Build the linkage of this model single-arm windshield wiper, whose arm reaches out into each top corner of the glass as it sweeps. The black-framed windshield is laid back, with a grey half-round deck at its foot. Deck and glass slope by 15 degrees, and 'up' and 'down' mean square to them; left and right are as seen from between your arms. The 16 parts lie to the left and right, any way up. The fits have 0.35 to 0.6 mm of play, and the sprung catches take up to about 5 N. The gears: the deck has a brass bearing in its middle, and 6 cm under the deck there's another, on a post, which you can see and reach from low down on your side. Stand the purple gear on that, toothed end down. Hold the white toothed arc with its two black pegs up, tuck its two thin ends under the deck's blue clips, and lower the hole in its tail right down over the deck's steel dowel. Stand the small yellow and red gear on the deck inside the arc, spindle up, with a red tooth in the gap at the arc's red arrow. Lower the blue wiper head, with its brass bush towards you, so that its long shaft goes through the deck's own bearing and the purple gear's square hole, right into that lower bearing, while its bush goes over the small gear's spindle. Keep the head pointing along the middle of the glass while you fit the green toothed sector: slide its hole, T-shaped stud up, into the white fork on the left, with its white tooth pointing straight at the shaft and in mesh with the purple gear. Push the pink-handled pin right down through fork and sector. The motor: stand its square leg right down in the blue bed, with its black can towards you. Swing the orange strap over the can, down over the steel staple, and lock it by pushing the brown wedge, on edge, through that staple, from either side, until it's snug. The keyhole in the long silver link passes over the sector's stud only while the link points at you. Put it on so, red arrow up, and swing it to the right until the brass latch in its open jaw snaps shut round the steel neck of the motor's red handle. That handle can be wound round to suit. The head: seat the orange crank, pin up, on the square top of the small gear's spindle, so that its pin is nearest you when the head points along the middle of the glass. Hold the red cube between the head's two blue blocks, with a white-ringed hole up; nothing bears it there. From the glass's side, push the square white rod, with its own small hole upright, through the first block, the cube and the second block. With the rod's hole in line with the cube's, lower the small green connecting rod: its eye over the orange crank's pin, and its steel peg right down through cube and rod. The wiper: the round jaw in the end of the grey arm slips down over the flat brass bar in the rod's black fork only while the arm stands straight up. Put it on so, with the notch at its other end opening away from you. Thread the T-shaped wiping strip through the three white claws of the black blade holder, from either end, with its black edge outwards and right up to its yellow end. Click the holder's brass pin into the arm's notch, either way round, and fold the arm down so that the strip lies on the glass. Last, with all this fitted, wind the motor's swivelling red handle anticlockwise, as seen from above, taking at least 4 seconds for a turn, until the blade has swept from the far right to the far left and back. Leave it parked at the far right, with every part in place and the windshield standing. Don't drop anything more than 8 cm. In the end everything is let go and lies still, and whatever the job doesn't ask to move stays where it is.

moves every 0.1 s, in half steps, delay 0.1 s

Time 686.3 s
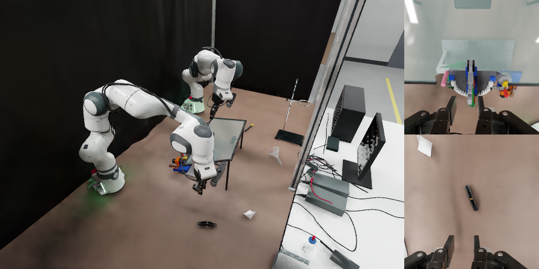C536 R501712426498600505455504411030e398618478 L516688547477597508468500405033e504648652

hold
hold
hold
hold
